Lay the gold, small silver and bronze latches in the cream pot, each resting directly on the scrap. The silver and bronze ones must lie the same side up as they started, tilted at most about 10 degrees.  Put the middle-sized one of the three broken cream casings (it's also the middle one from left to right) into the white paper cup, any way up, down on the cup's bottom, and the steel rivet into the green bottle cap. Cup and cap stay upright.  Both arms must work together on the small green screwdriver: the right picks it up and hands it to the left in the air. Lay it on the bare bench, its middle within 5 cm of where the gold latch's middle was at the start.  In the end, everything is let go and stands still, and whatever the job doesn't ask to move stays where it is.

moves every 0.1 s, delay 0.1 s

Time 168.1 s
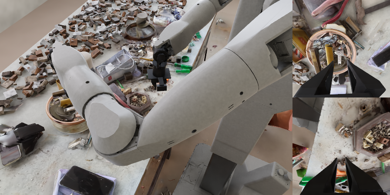C548 R517715459500600500400500491022e594636531 L432685417503600502543500410038e492620327

R501510500e508511494
R500509499e508512493
R502511498
R504510498
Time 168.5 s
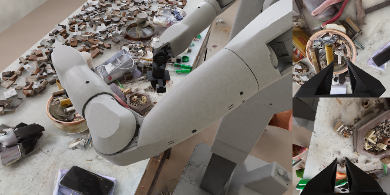C548 R517718459500600500400500491022e596639530 L432685417503600502543500410038e492620327

R501506500
R500502500
hold
hold
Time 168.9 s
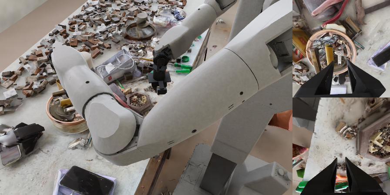C548 R517719459501600500400501491022e596640529 L432685417503600502543500410038e492620327

hold
R500507499
R502514499
R503514499
R503510500
R500504500
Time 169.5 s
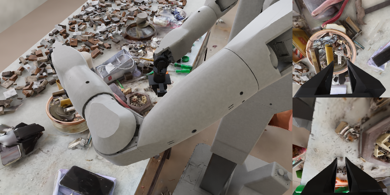C548 R518723459501600499400501491022e597641528 L432685417503600502543500410038e492620327

Re504504497
R499500500500499501478e504504498
R501501500500499500478
R503502500500500500490
